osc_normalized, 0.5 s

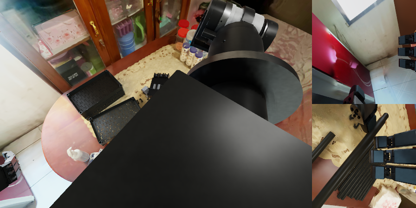R 343 -475 100, -3 -13 -99, 21 97 -13, 11, tips -109 -71 126, -96 -95 123, -65 -103 118, -43 -121 111. L 611 420 190, 78 54 -32, 52 -84 -14, 114, tips -112 42 144, -162 175 129, -136 197 129, -109 215 122. Base. Head -52 62. Camera 19 -49 929, 29 -37 -88, -79 -62 0

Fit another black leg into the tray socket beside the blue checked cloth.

[-0.041, 0.017, 0.182, 0.000, 0.000, 0.000, 0.81, 0.000, 0.000, 0.000, 0.000, 0.000, 0.000, 0.000, 0.000, 0.000, 0.000, 0.000, 0.000, 0.000, 0.000, 0.000, 0.000, 0.000, 0.000, -1.00, 0.000, 0.000, 0.000, 0.000, 0.000, 0.000, 0.000, 0.000, 0.000, 0.000, 0.000, 0.000, 0.000, 0.000, 0.000, 0.000, 0.000]
